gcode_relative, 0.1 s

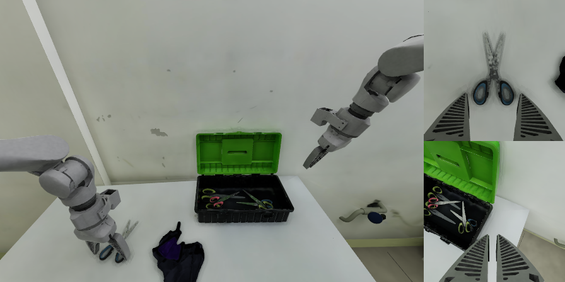R 559 -343 219, 24 19 -95, 47 -88 -6, 15. L 351 362 21, -2 0 -100, -16 -99 0, 103. Base. Camera 46 26 626, 86 0 -50, -1 -100 -1

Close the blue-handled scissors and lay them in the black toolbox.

T1 G91 G1 X1.1 Y1.4 Z2.0 A0.1 B-0.3 C0.0 S17.1
T2 G91 G1 X4.2 Y0.3 Z-0.1 A0.1 B-0.5 C-0.1 S104.6
